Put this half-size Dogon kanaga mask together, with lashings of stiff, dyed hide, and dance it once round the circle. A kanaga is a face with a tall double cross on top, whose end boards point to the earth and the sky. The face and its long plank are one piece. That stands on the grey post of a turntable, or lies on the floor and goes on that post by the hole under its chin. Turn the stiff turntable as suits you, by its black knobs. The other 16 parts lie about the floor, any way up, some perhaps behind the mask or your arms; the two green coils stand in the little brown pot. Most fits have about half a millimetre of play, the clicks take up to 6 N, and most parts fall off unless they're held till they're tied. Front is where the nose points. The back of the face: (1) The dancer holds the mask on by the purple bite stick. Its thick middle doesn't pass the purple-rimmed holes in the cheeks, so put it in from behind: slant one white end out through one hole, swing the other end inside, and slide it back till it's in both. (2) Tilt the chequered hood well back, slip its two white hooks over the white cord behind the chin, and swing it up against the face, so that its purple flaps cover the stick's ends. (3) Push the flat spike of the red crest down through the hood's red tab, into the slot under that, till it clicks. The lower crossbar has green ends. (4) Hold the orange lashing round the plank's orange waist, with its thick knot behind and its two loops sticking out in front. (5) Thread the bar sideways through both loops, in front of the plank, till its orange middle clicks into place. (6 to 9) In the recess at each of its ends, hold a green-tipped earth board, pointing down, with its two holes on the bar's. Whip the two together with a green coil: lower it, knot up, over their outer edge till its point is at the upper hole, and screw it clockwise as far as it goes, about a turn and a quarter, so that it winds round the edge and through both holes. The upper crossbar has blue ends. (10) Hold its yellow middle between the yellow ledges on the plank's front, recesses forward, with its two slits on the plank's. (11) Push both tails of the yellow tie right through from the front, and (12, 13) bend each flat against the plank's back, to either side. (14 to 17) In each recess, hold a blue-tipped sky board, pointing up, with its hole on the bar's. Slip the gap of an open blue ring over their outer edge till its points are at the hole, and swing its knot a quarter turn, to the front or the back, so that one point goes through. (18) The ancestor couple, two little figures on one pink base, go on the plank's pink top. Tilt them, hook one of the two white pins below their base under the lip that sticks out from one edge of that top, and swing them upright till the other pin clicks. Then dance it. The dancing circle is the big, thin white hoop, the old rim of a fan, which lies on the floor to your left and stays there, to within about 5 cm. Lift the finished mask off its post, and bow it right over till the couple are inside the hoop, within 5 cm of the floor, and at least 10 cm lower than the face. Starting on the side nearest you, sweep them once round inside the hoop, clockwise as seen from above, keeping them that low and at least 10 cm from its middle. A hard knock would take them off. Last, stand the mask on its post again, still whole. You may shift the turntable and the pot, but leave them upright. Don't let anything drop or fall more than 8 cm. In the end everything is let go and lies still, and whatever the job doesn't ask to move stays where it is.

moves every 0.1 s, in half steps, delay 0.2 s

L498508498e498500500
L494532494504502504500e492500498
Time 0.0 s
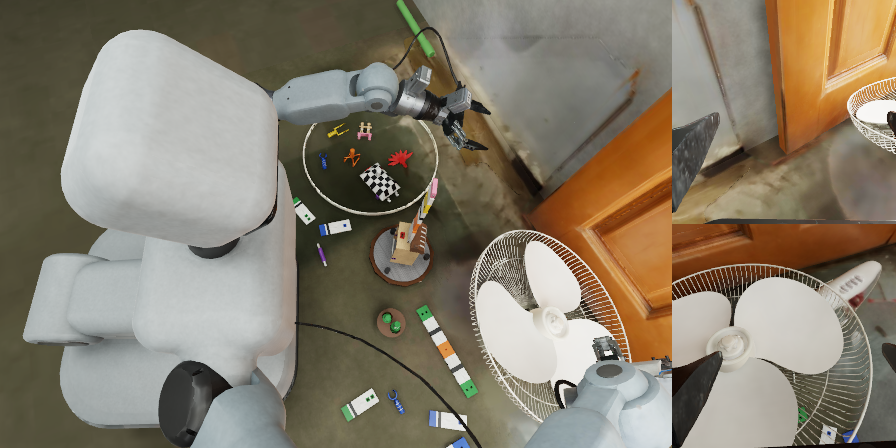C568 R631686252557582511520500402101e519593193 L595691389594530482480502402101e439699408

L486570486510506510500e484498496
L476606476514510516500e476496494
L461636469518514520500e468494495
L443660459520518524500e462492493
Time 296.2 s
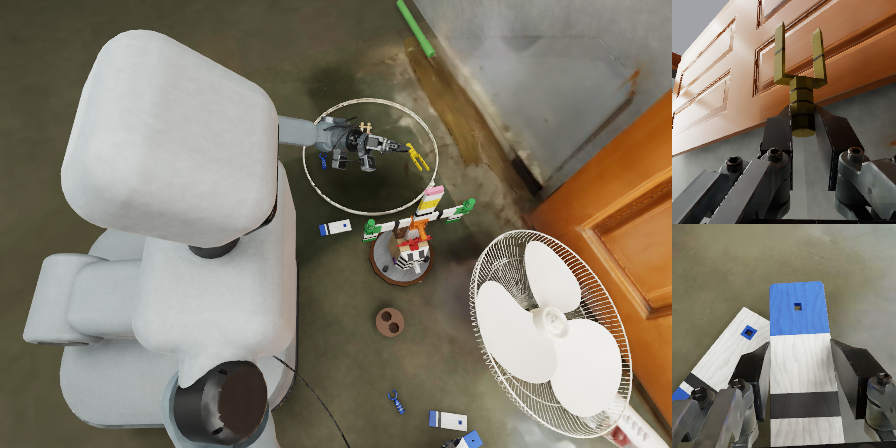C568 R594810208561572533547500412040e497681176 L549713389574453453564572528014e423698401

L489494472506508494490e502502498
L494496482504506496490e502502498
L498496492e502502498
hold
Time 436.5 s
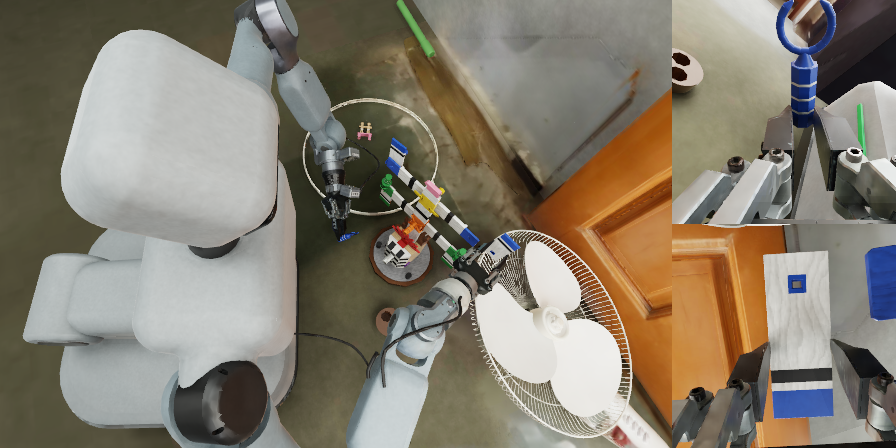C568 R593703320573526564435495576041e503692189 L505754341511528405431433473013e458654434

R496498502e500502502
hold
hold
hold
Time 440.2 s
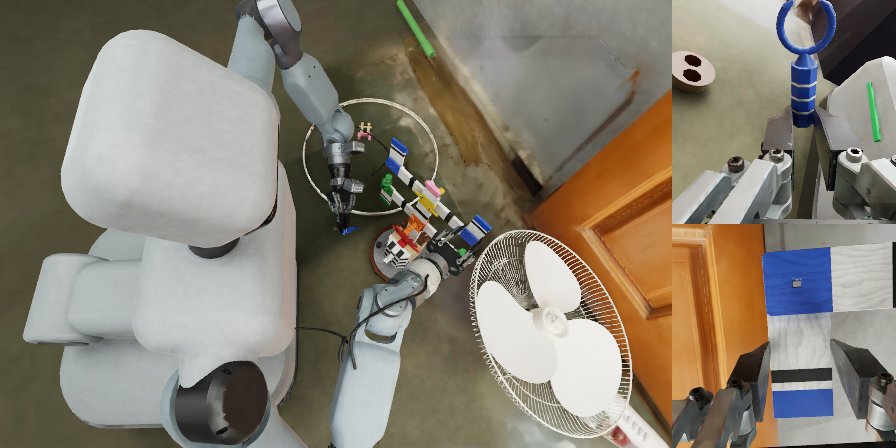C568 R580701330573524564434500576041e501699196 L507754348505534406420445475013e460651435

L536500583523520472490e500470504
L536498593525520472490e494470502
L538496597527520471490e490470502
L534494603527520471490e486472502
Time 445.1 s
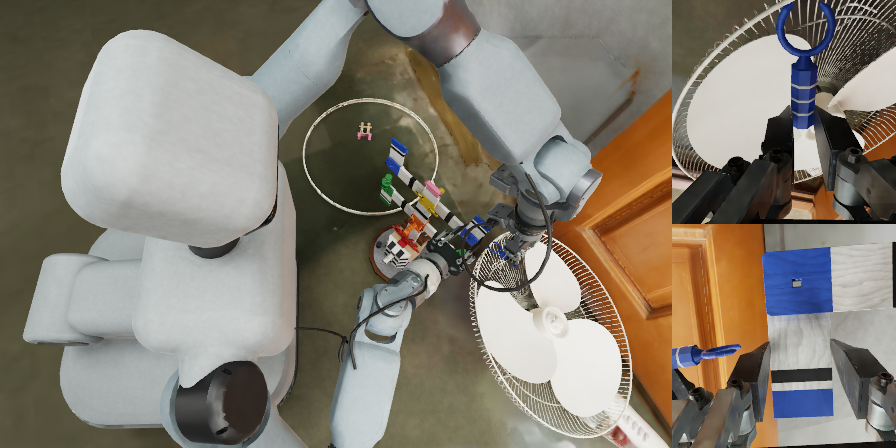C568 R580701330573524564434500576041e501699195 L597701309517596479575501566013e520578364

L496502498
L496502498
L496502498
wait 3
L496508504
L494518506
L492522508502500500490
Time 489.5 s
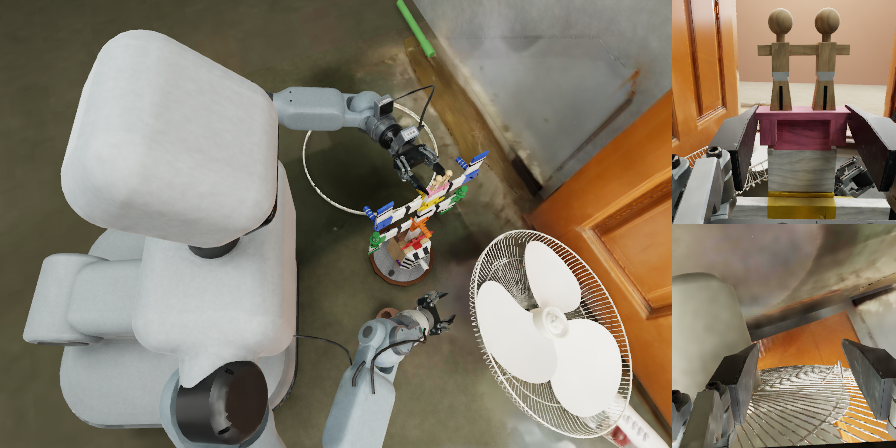C568 R577753298568562539470476592057e495693185 L559692351550483415414497450055e432694409

L498504498
L498504498
L498504498
L498504498
L498504498
L500504498
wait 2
L500502500500500500517
L500502500500500500517
L500502500500500500514
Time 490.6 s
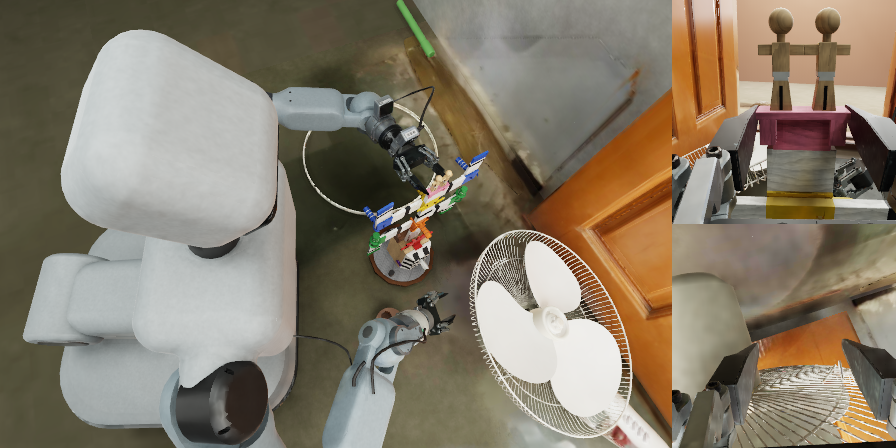C568 R577753298568562539470476592057e495693185 L559692351550483415414496450056e432694409

hold
hold
hold
hold
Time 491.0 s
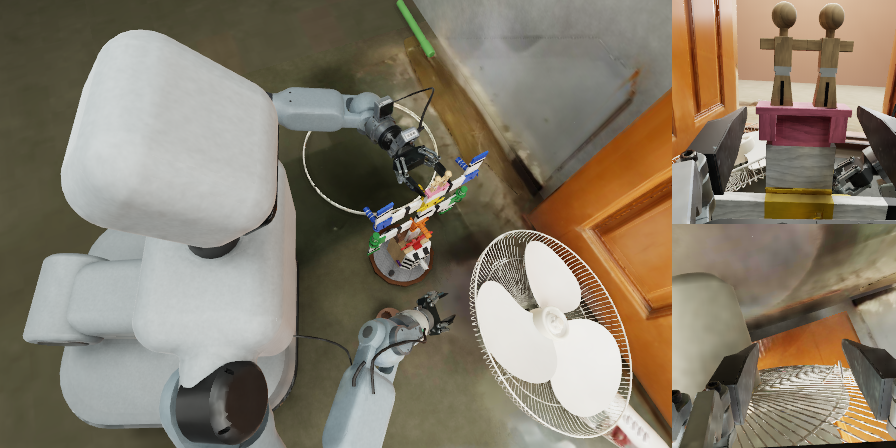C568 R577753298568562539470476592057e495693185 L559693350550483415414495450070e431694409

L494500510
L488502520
L481506536
L479508542
L487508532
L488506526e490476514
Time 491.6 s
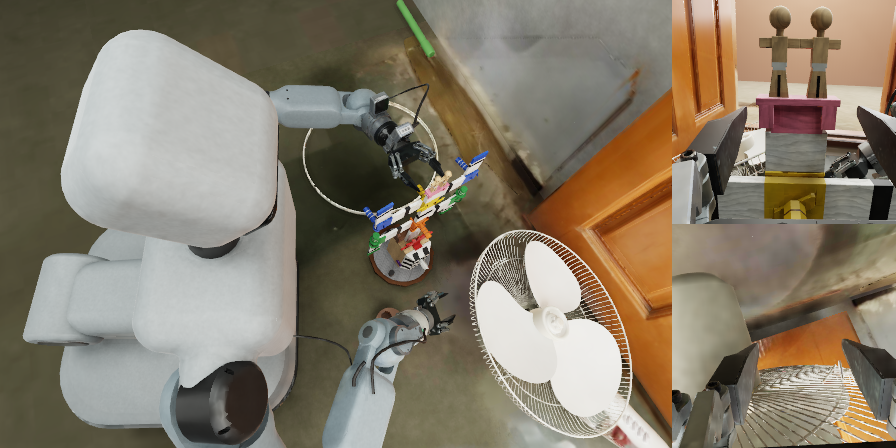C568 R577753298568562539470476592057e495693185 L556694355550483415413496450070e430693410

L486502526e490472518
L486506522
L490504518
L492502516
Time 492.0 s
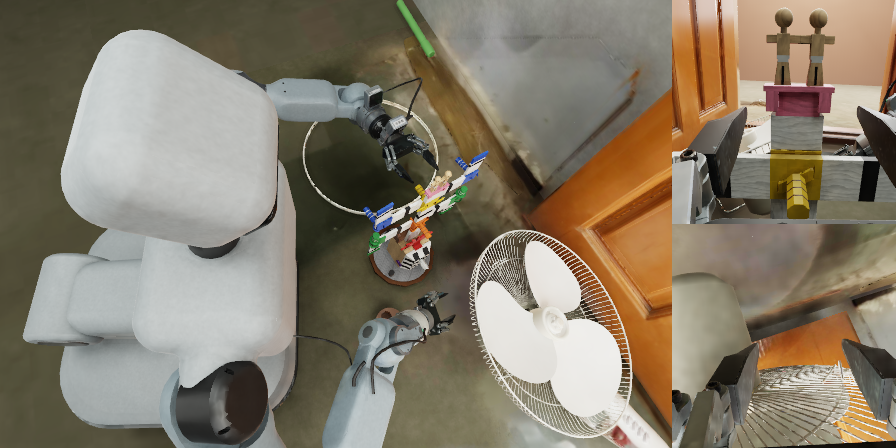C568 R577753298568562539470476592057e495693185 L553695360550483415413496450070e428689412

L494502516e496480514
L494502514e496476518
L492504512
L492504510
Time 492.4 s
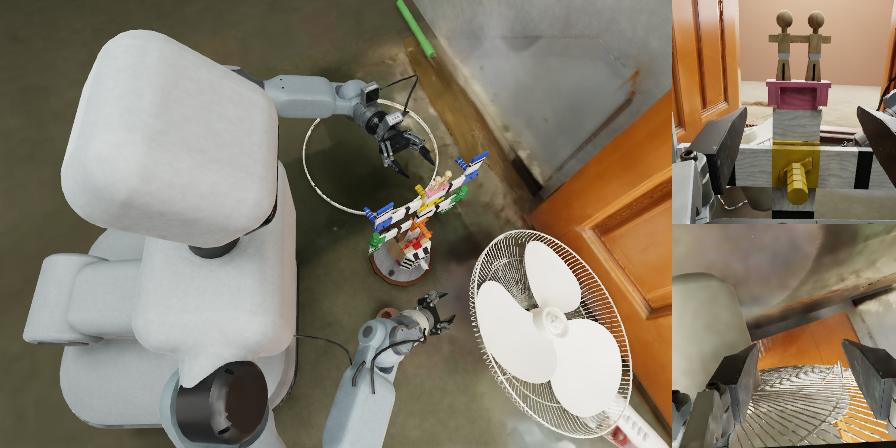C568 R577753298568562539470476592057e495693185 L551695364550483415414496450070e427687413

L496500508
L500498504e500490506
Le500490508
hold
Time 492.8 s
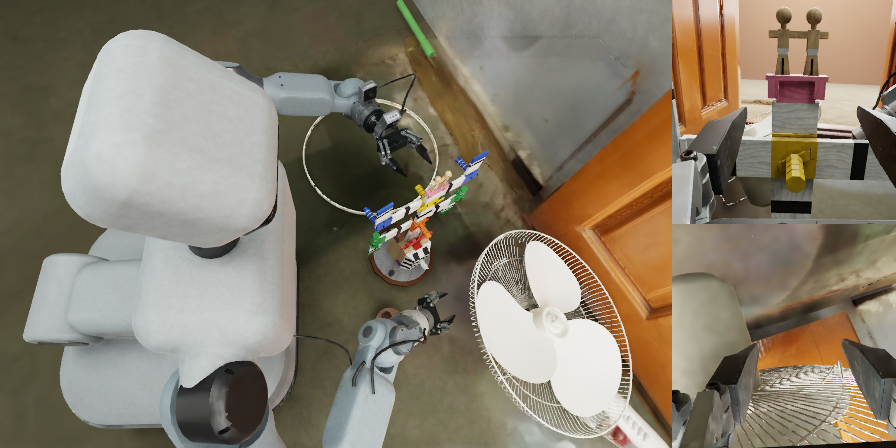C568 R577753298568562539470476592057e495693185 L550696365550483415414496450070e426685414

hold
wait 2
L504514506e502502500
L510548516500496500500e512516494
L516594526500492500500e524536486
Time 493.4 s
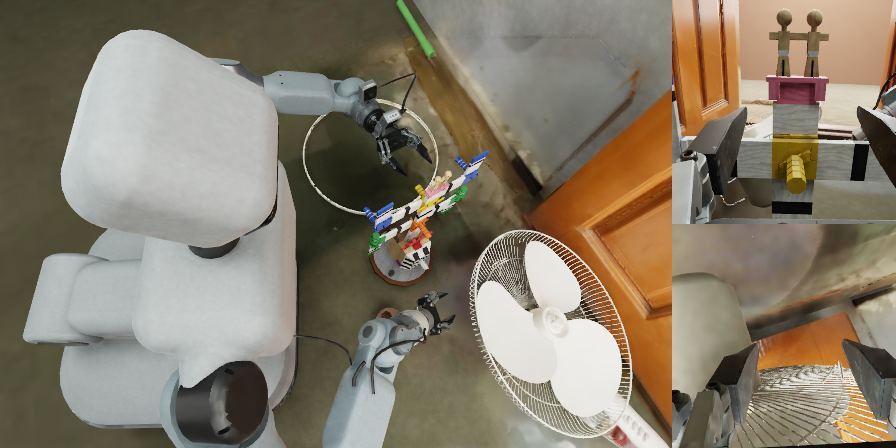C568 R577753298568562539470476592057e495693185 L550696365550483415414496450070e427685415

L518636526500490500500e540550477
L514666516504494502500e554556475
L506680498508498504500e566556475
L502676482510502506500e570550475
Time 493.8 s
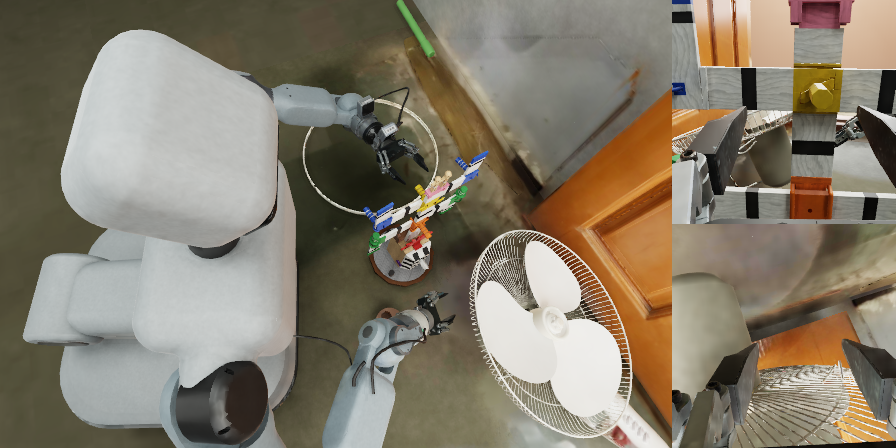C568 R577753298568562539470476592057e495693185 L552717369554483417416497446070e433692412

L493658472512506506500e568542477
L492620476512506504500e556530481
L494572486508504502500e538518489
L500528494e518508496
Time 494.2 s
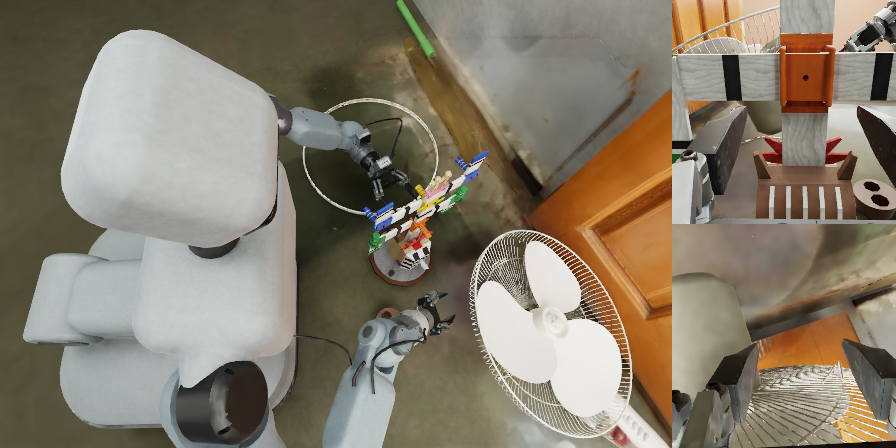C568 R577753298568562539470476592057e495693185 L551750365552491415415499448070e444701407

L502506500
L504498500
L502498498
L502496498
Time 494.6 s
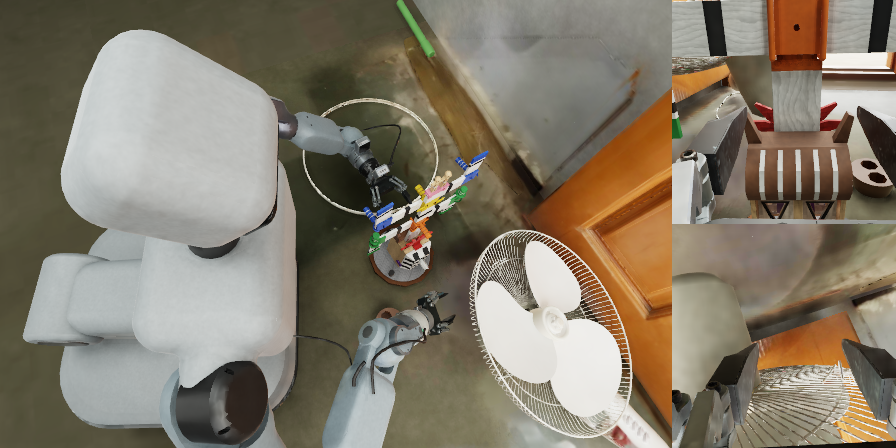C568 R577753298568562539470476592057e495693185 L550757364551494414414500449070e448702406

L502496498
L504498498
L504496498
L502496498
hold
L502498498
L504498498
L502498498
L502496498
L502496498
L502498498
L502498498
L502498498
L502498498
L502498498
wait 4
L512496482500502500489
L523494464500502500489
L527490453498502500492
L523492458
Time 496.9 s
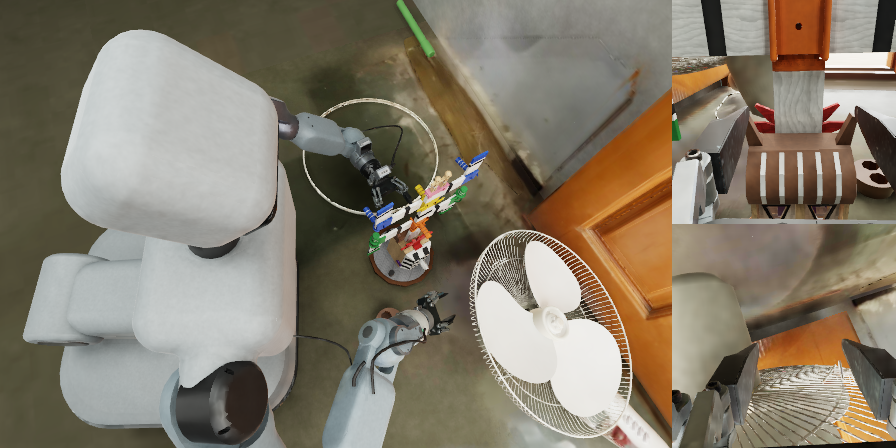C568 R577753298568562539470476592057e495693185 L552757362551494414414500449065e449703406

L515494472
L512496478
L512498480e498512484
L510496484e496512484
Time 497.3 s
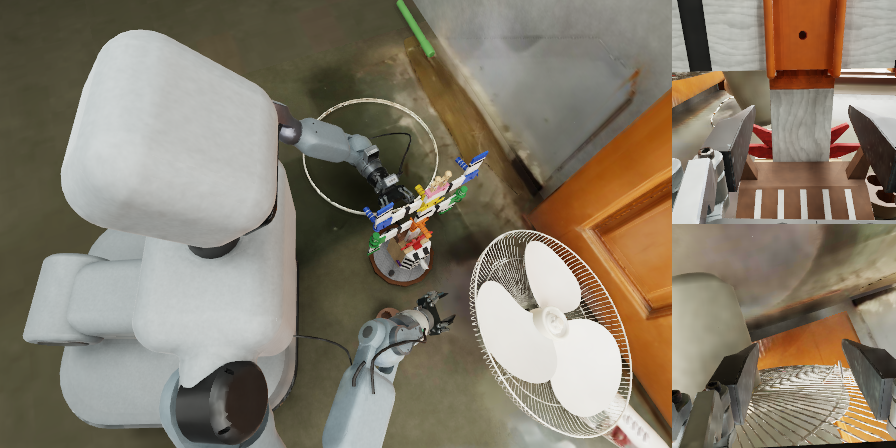C568 R577753298568562539470476592057e495693185 L556756355550493414413500450060e450704404

L510494490
L508498490
L506498488
L506498488
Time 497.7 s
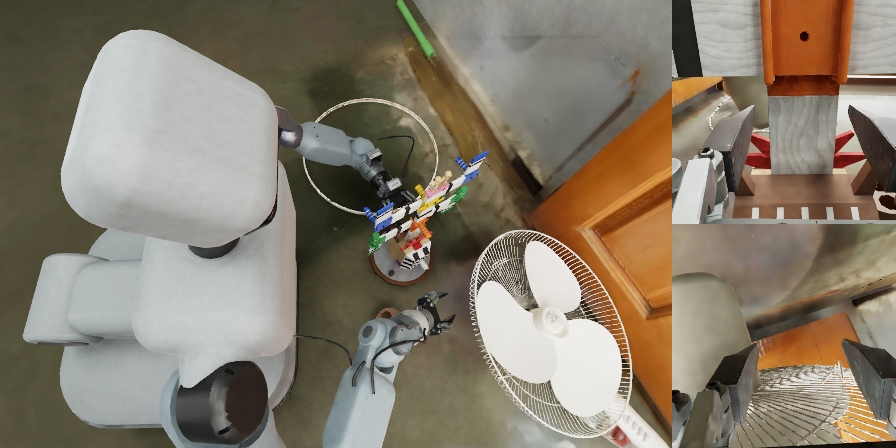C568 R577753298568562539470476592057e495693185 L558755352550493414413500450060e450706402

L508498488
L508498486
L504498492e498508490
Le496506490
